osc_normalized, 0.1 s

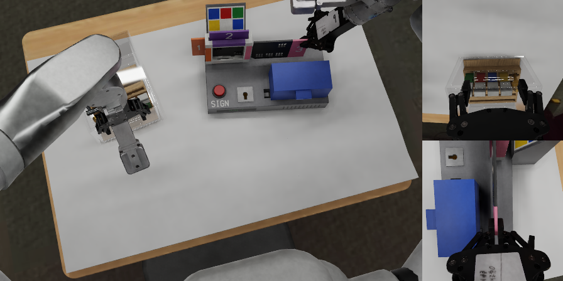R 497 -283 129, 10 49 -86, 98 -22 -1, 4. L 428 124 133, 0 0 -100, -13 99 0, 68. Camera 116 32 1058, 24 -7 -97, -27 -96 0

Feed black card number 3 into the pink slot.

[0.002, 0.014, 0.002, 0.000, 0.000, 0.000, 1.00, 0.000, 0.000, 0.000, 0.000, 0.000, 0.000, -0.99]
